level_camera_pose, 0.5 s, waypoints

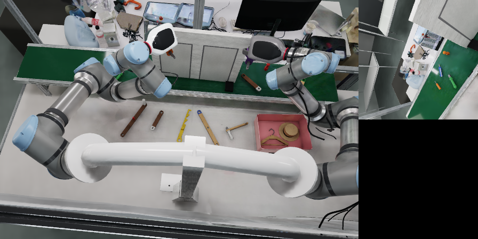R 373 1018 804, 0 93 37, -94 -13 33, 69, tips -32 89 207, -30 171 207, -24 122 123, -46 121 109, -64 115 91. L -67 976 824, 1 93 36, 82 -21 53, 69, tips 38 88 203, 33 171 203, 26 121 119, 47 120 105, 66 113 87. Camera 1623, 0 92 40, 100 0 0
R593755451500593537406487533069t500500500i500500500m500500500r500500500l500500500 L483744456501593536582479553069t500500500i500500500m500500500r500500500l500500500

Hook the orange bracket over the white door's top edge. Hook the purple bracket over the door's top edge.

R583743460505587550401500511022 L512735473505587549600498493023
